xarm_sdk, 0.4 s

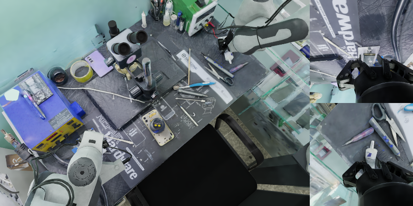R 596 -458 15, 0 1 -100, 49 87 1, 40. L 533 289 26, 34 1 -94, -2 100 0, 62. Camera 305 140 937, 27 -17 -95, -54 -84 0
right.set_servo_cartesian([596.2, -457.8, 14.5, 179.7, -0.2, 150.4])
right.set_gripper_position(387)
left.set_servo_cartesian([532.8, 289.1, 25.6, 179.7, 20.0, -178.9])
left.set_gripper_position(604)

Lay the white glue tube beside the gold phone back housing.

right.set_servo_cartesian([598.0, -458.4, 12.5, 180.2, -0.2, 150.4])
right.set_gripper_position(4)
left.set_servo_cartesian([531.2, 289.5, 29.1, 179.8, 20.0, -178.8])
